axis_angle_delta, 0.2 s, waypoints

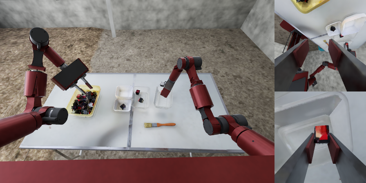R 638 -182 47, 14 12 -98, 86 -51 6, 24. L 535 268 222, -31 -55 -77, 87 -49 0, 40. Base. Head 0 50. Camera 95 -3 748, 62 1 -78, -2 -100 -2

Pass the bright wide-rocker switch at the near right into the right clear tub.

right position: 0.0 0.0 -0.8; rotation: 0.87 0.22 -0.45 0.1; gripper: 1.8
left position: 0.0 0.0 0.0; gripper: 3.9
base: 0.0 0.0 0.0
